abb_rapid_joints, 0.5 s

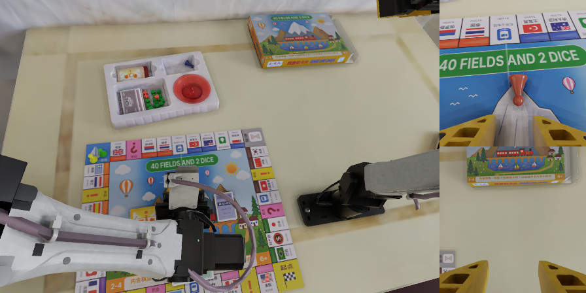R joints -13 78 97 -83 -5 -12, 279 -400 301, 46 -1 -89, -1 -100 1, 37. L joints -99 117 64 -40 -53 -95, 83 6 19, 80 -9 -60, -10 -99 1, 27. Camera -78 6 558, 43 -16 -89, -16 -98 10
T_ROB_R: MoveAbsJ [-13.3,77.7,97.4,-83.1,-5.0,-11.7], vmax, fine, tool0;
T_ROB_R: g_MoveTo 37.4;
T_ROB_L: MoveAbsJ [-98.8,117.4,64.2,-40.1,-53.0,-94.5], vmax, fine, tool0;
T_ROB_L: g_MoveTo 26.9;

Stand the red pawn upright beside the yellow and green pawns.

T_ROB_R: g_MoveTo 37.1;
T_ROB_L: MoveAbsJ [-99.0,117.6,66.1,-41.4,-57.4,-97.6], vmax, fine, tool0;
T_ROB_L: g_MoveTo 26.7;
